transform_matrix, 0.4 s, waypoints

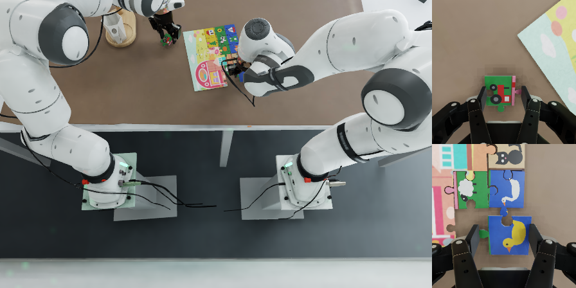R 368 -151 37, 26 0 -97, 17 -98 4, 61. L 551 168 32, 0 0 -100, -45 -89 0, 57. Camera -250 -27 913, 33 -1 -94, 0 -100 1
right matrix: 0.950 0.174 0.258 0.368 0.179 -0.984 0.003 -0.151 0.254 0.044 -0.966 0.037; gripper: 0.061
left matrix: 0.892 -0.451 0.000 0.551 -0.451 -0.892 -0.002 0.168 0.001 0.002 -1.000 0.032; gripper: 0.057

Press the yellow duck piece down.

right matrix: 0.946 0.182 0.268 0.370 0.183 -0.983 0.019 -0.150 0.267 0.032 -0.963 0.040; gripper: 0.051
left matrix: 0.892 -0.451 0.000 0.551 -0.451 -0.892 -0.001 0.168 0.000 0.001 -1.000 0.031; gripper: 0.049
